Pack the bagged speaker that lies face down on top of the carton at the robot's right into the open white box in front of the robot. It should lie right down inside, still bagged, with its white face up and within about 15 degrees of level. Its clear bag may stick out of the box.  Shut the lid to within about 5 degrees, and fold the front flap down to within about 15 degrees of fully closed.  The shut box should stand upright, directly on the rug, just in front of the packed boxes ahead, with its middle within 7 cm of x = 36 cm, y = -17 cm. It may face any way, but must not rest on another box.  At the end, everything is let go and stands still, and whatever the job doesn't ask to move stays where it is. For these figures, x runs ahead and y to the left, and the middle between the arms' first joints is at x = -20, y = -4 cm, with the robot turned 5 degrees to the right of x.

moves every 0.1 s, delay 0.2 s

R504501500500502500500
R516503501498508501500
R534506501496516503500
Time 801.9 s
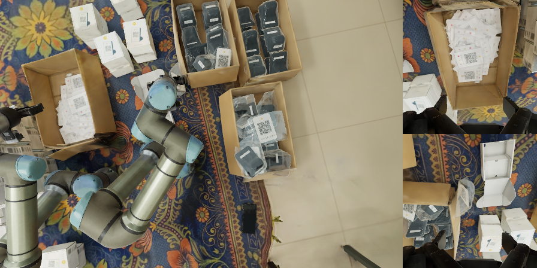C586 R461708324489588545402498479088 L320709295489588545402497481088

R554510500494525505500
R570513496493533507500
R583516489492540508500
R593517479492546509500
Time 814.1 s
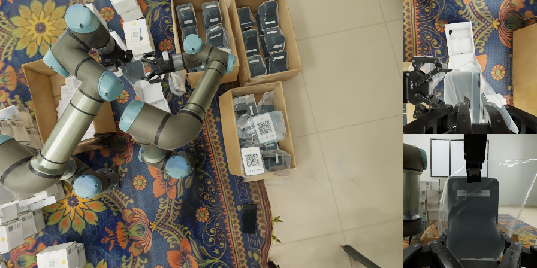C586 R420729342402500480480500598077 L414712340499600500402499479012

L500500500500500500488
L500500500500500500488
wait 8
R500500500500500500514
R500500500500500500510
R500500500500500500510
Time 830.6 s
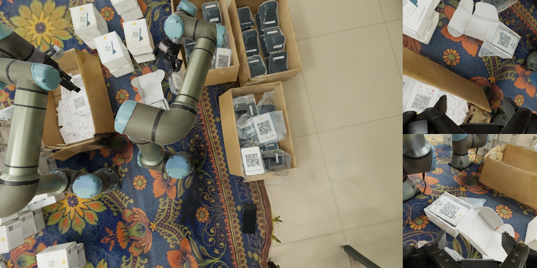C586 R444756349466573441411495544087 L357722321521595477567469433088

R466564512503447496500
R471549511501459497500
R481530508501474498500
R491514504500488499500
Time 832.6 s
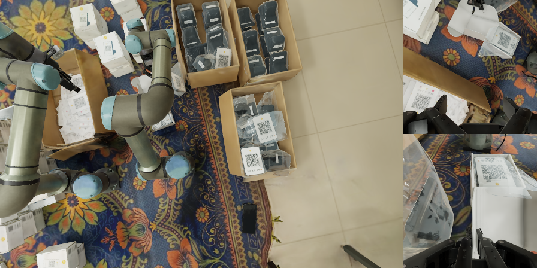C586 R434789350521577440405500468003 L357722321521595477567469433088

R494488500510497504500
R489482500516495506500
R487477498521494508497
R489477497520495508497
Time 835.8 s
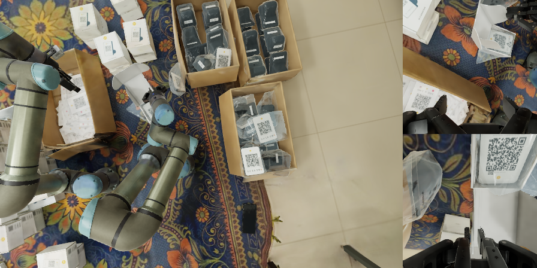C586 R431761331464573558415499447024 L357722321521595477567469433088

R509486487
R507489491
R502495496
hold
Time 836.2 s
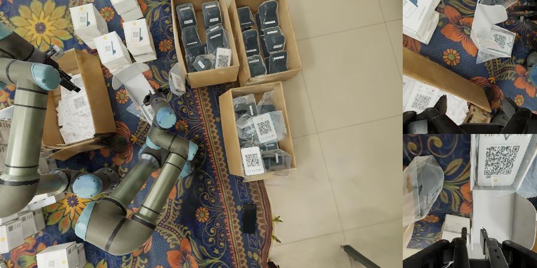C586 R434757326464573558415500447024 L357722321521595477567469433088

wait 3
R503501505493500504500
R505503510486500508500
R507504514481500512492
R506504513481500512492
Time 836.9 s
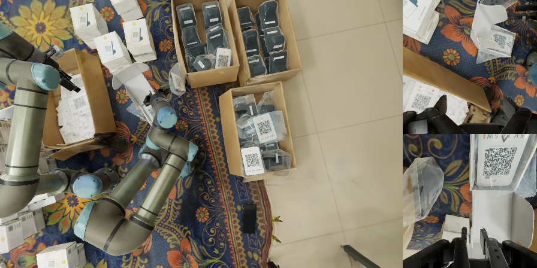C586 R435757328460576552415492448024 L357722321521595477567469433088

R506504512481500512488
R505505512481500511500
R503506511480502510493
R502507510480503509500
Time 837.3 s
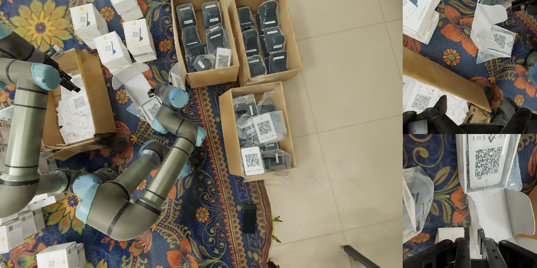C586 R437758332449579533418467453012 L357722321521595477567469433088

R500508508479505506500
R500509508479506505500
R497509508479506504500
R497510508479506504500
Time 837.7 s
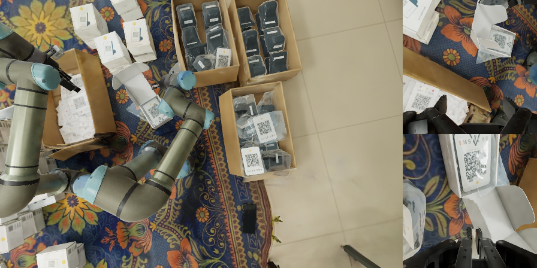C586 R437761336443581516420449468009 L357722321521595477567469433088

R496510507479506504500
R497511507478507503500
R496510507478507504494
R496510507478507504494
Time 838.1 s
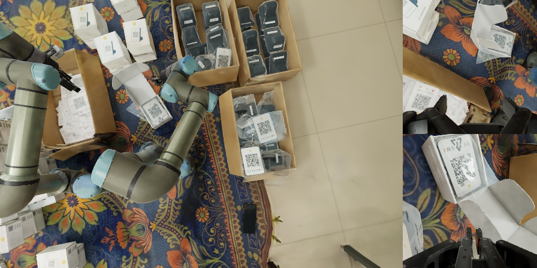C586 R436765339439579499421439490009 L357722321521595477567469433088

R496510507479507504493
R496510507479506504500
R495510507479506503500
R495509507479506503500
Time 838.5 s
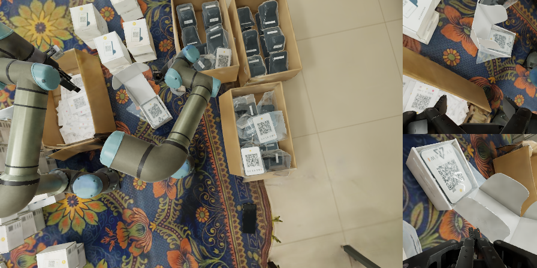C586 R435768342435574483424436514002 L357722321521595477567469433088

R494510507479508499498
R494510507480509496498
R493510506480509494498
R492510506480509494498
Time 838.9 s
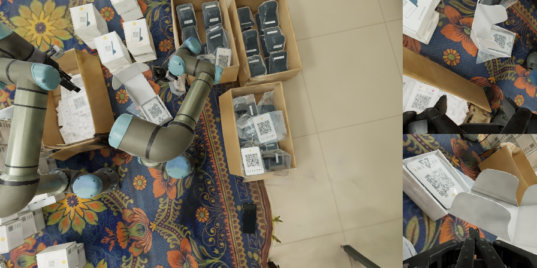C586 R433772344432568471427443537002 L357722321521595477567469433088

R492510507480509494498
R491510507480509493498
R492509507480509493498
R491509506480508493498
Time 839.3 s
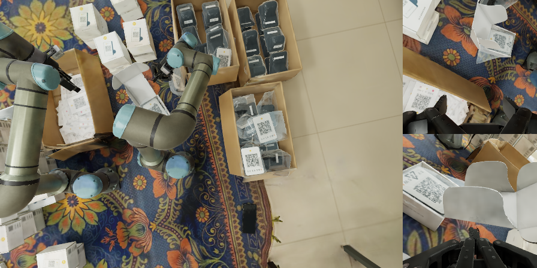C586 R430775347434565462429460558002 L357722321521595477567469433088

R491509505480509494498
R491508503480509494498
R489506500484508493498
R486505497488506493498
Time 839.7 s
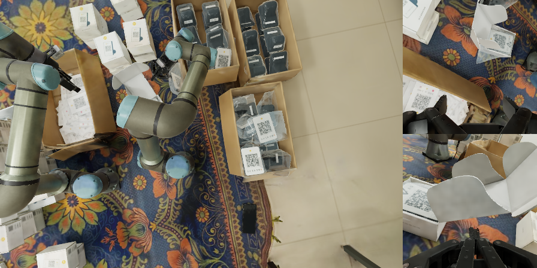C586 R427778349434559454434483573002 L357722321521595477567469433088

R485505496491505494498
R487503493492505494498
R488501490494504494498
R488499487495504494498
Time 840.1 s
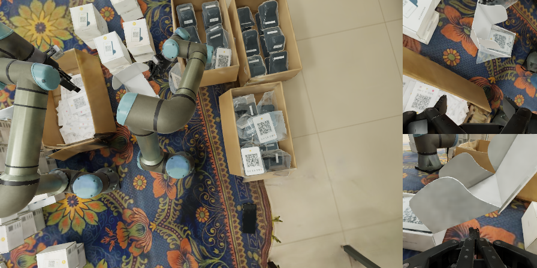C586 R422780348435558451438498579002 L357722321521595477567469433088

R489498489495503495498
R494495488496503495498
R499493487497502495498
R503492485499502495498
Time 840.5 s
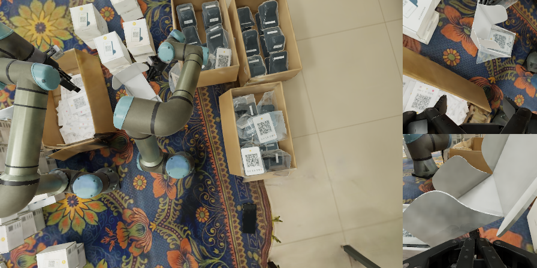C586 R419779344437559449442508581002 L357722321521595477567469433088

R503493486499501495498
R504493486499501495498
R505492487498501495498
R506492486498502496498
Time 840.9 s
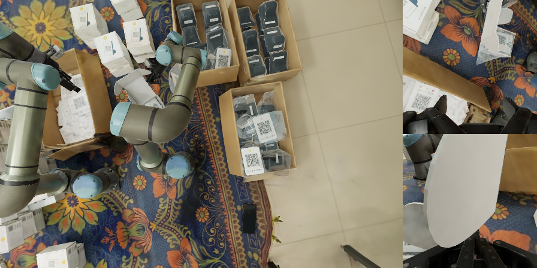C586 R420777339441563450444513582002 L357722321521595477567469433088

R507492487498502496498
R507494486497502496498
R507495486496502495498
R508496484495503495498
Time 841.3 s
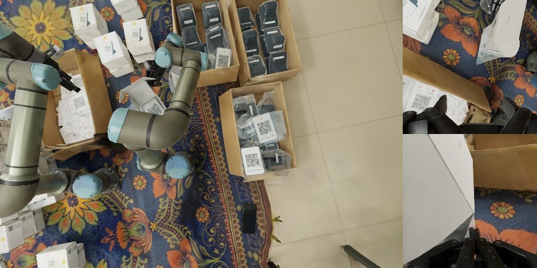C586 R422774334443565449447518583002 L357722321521595477567469433088

R508496485495503495498
R507497485495504493498
R506499485496505490498
R506500484496507488498
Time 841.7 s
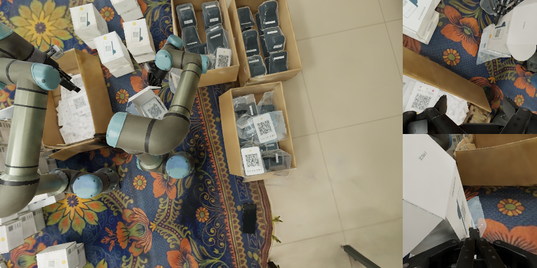C586 R425773329445565447451526583002 L357722321521595477567469433088

R506501484496507487498
R506501484496507487498
R505501485496507488498
R505502484496507488498
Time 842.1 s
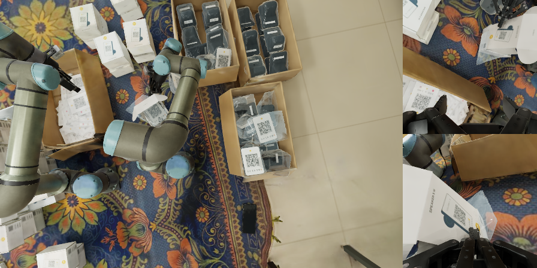C586 R427773323452571448464538585002 L357722321521595477567469433088

R505502484496507487498
R505502484497507487498
R505502485497507487498
R505503485496508487498
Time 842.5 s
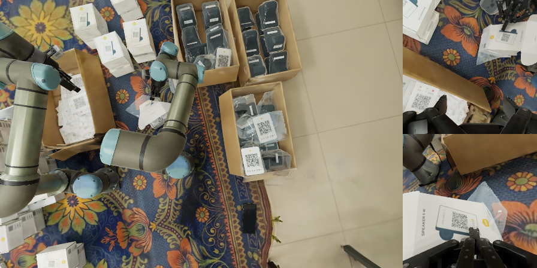C586 R429774318459575449478546586002 L357722321521595477567469433088

R505503485496507487498
R505504485498508490498
R505505486500509492498
R505507485502511493498
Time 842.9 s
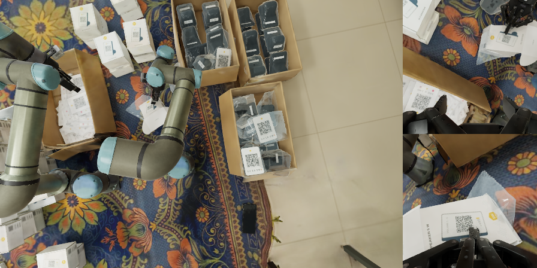C586 R431775313466579449494552585002 L357722321521595477567469433088

R504505489501509494498
R504506488501508494498
R504507489501509494498
R505508486502511493498
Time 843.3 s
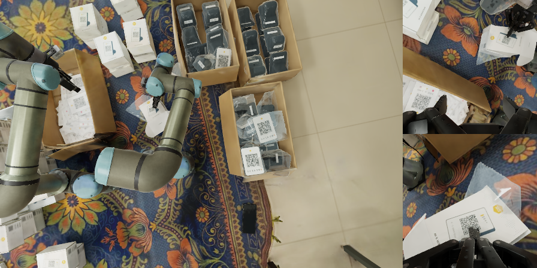C586 R432777309467582454508551586002 L357722321521595477567469433088

R505506489502509494498
R505506488501508494498
R505508488501509493498
R505509486502511492498
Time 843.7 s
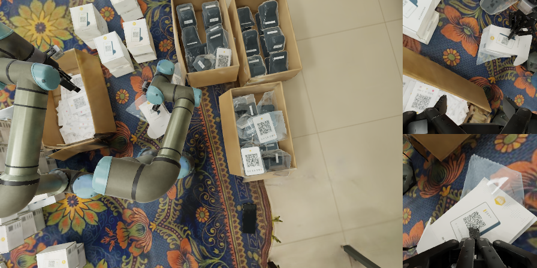C586 R434780304469586460522548585002 L357722321521595477567469433088

R504507489502509494498
R504506489501508494498
R505506488501509494498
R505508486502511493498
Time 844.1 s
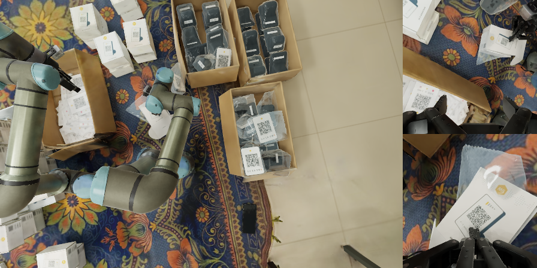C586 R435782300472589465535544583002 L357722321521595477567469433088

R504506488502509494498
R505506489502509496498
R506505488502510498498
R506506486503512499498
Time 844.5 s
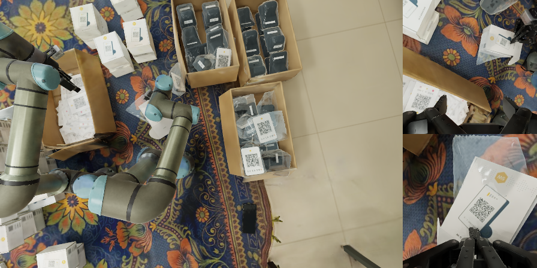C586 R437784296475592470548539579002 L357722321521595477567469433088

R504505487502510499498
R505505487502509498498
R507504487501509498498
R508504486501510499498
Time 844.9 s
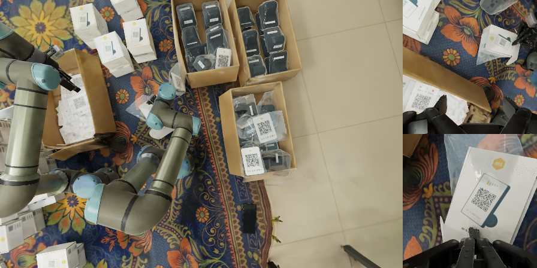C586 R439786291473593476559536573002 L357722321521595477567469433088

R507504487500509499498
R507504486499508499498
R508504486499508499498
R509504485499509499498
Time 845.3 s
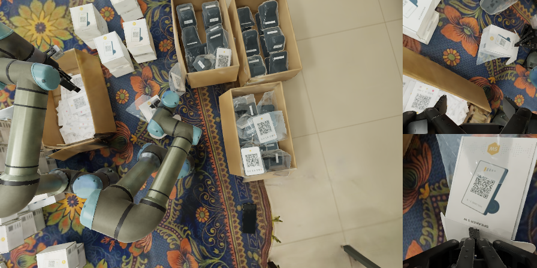C586 R442788287472594480567534566002 L357722321521595477567469433088

R508504487499508499498
R505508489499507499514
R504512492500506500512
R503515494501507500512
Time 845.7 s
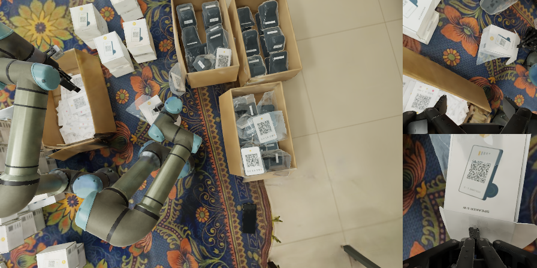C586 R445789282472594482574534558002 L357722321521595477567469433088

R503514495502506499500
R499512499502504499521
R497511503503502499521
R496510505503502500520
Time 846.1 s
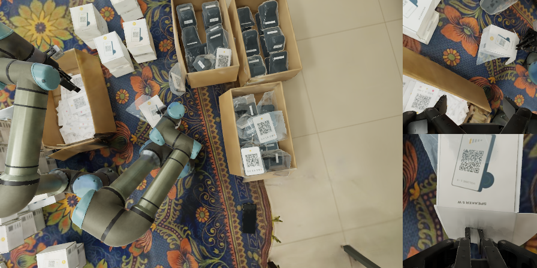C586 R446794280472595486578532553014 L357722321521595477567469433088

R496509504503502500507
R497508503
R497507503502501500500
R498506502
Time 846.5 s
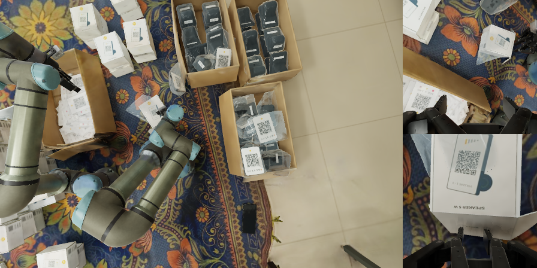C586 R444797282472595490580529553035 L357722321521595477567469433088

R497504503502501500520
R497503504502501500520
R496502504502501500520
R496502503502500500506
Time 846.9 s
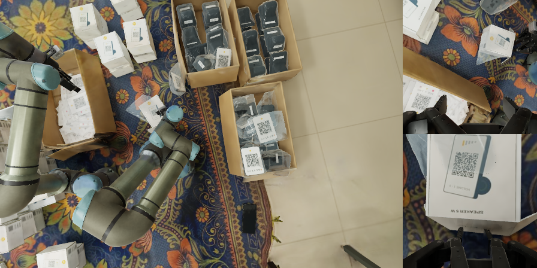C586 R444799283472596492580528553048 L357722321521595477567469433088

R496502503
R497502503502500500500
R497502503
R498501502
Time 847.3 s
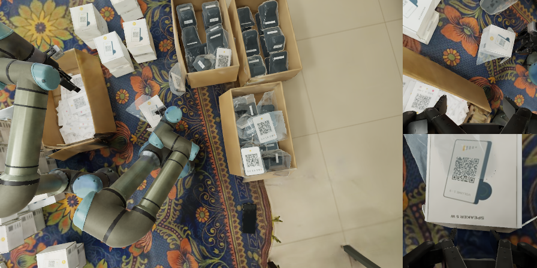C586 R443799285472596494580527553055 L357722321521595477567469433088

R498502502
R498501501501500500500
R498501502
R498501501
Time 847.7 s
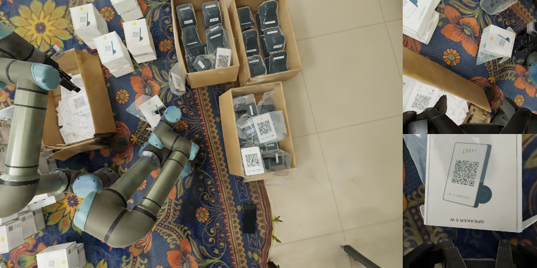C586 R442800286472596496581526553055 L357722321521595477567469433088

R498502502501500500500
R498501502
R497502502
R497501502501500500500
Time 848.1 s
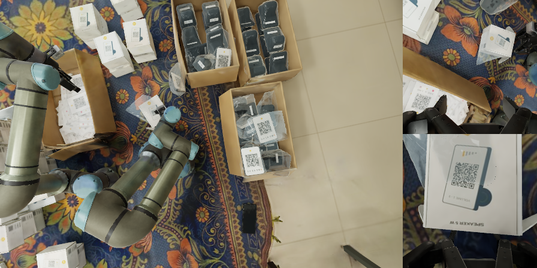C586 R442800287472596497581525554055 L357722321521595477567469433088

R498501502
R498501501
R499501501
R499501500
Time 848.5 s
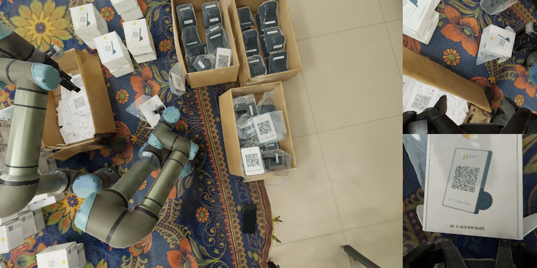C586 R441800287473596498581524554055 L357722321521595477567469433088

hold
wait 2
R495501504501501500504
R492501509501501499500
R489501512501502498500
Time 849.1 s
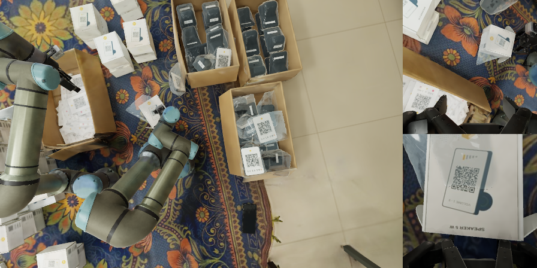C586 R441800288473596499581524554055 L357722321521595477567469433088

R491500511
R491500511501502498500
R491500512
R490500513502502498500
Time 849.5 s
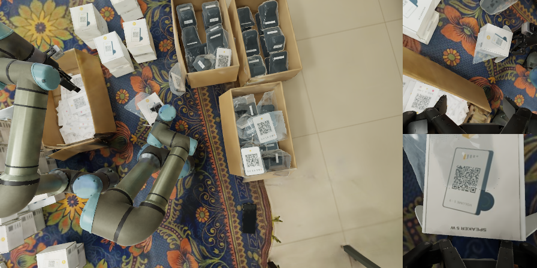C586 R437801292474597500582522552059 L357722321521595477567469433088

R492500512
R492500512501503498500
R492500513501503498500
R491500514501503498500
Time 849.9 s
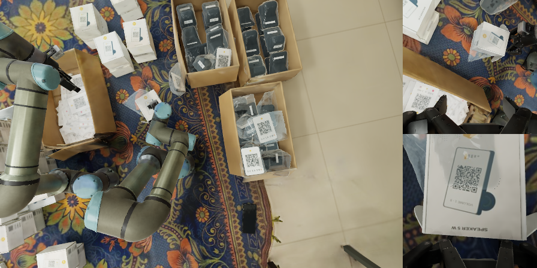C586 R434801296476597502584519551059 L357722321521595477567469433088

R492500512501502499500
R492499512501502499500
R492499512501503498500
R491499514501503498500
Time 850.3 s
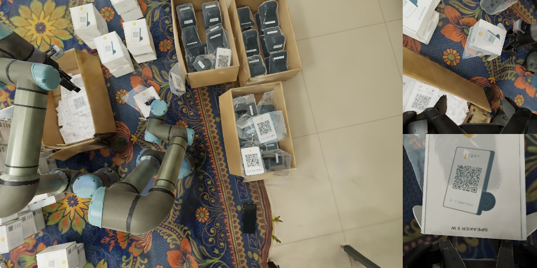C586 R431801300478597504586517548059 L357722321521595477567469433088

R493500512501502498500
R493500513501502498500
R493500514
R492500515501502498500
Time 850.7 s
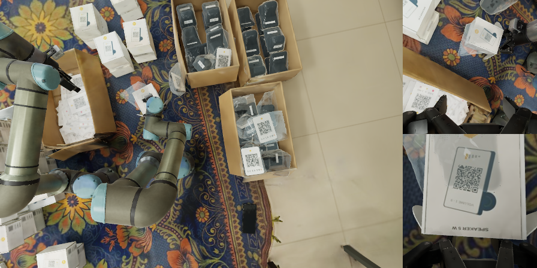C586 R428801305481598506588514546059 L357722321521595477567469433088

R493500513
R493500513501502498500
R493500514
R493500515501501498500
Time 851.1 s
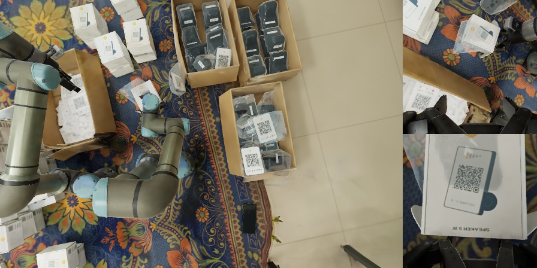C586 R425801310483598507589512544059 L357722321521595477567469433088

R494500513
R494499513501500498500
R494499514501500498500
R493500516
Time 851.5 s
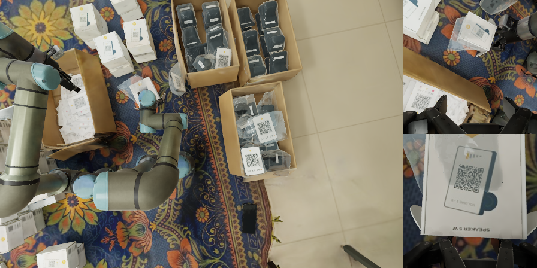C586 R423801314485598508589510544059 L357722321521595477567469433088

R494500513501500498500
R494500513
R494500514501500498500
R493500516501501498500
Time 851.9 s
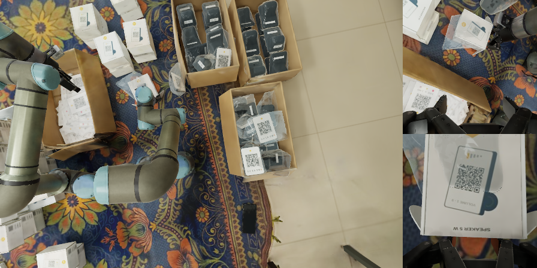C586 R421801319487599509590508544059 L357722321521595477567469433088

R494500513
R494500513501501498500
R494500514
R492500516501500498500
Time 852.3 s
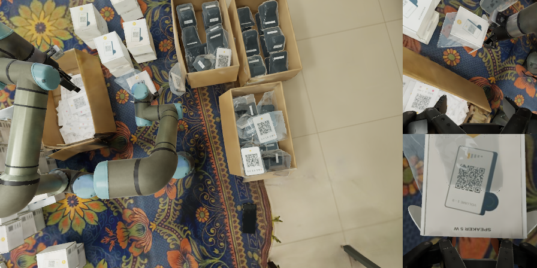C586 R418801324489599510590506543059 L357722321521595477567469433088

R494500513501500498500
R494500513
R494500514501500498500
R493500516501500498500
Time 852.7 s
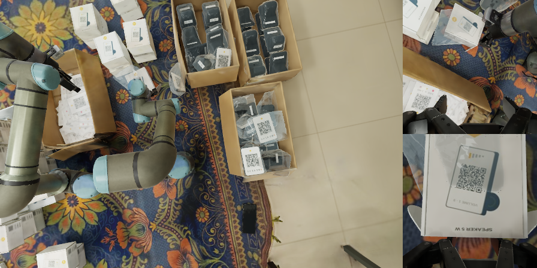C586 R416801329492599511590503543059 L357722321521595477567469433088

R494500513
R497499506
R500500499
R503493493
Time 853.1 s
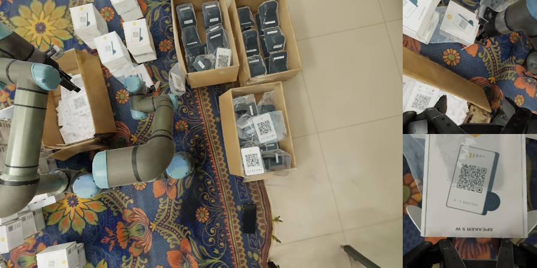C586 R414801334493599512590501543059 L357722321521595477567469433088

R505486491
R506469490
R505459490
R504444491501500499516
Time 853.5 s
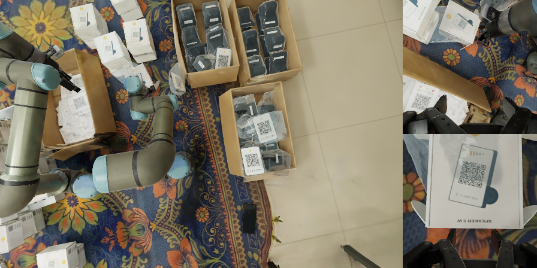C586 R415796331493599512590501543059 L357722321521595477567469433088

R505438491501500499516
R505436492501500500528
R504439493500500500515
R502463496500500500513
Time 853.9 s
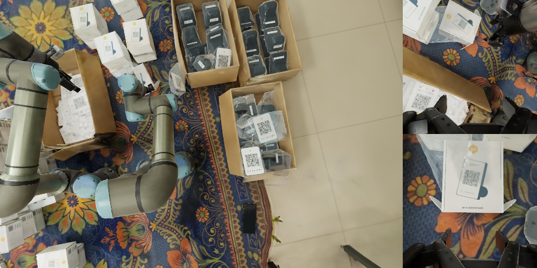C586 R417775327494599512590500543075 L357722321521595477567469433088

R501484498
hold
hold
hold
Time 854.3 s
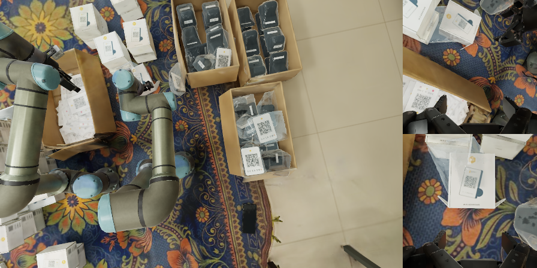C586 R417766326494599512590500543087 L357722321521595477567469433088

hold
hold
hold
hold
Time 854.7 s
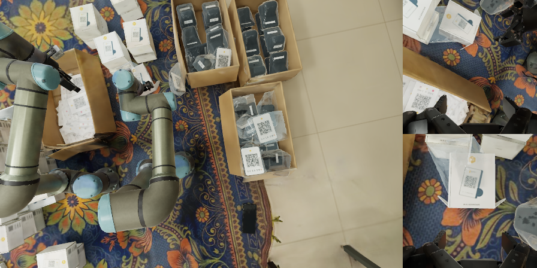C586 R418766326494599512590500543087 L357722321521595477567469433088

hold
hold
hold
hold
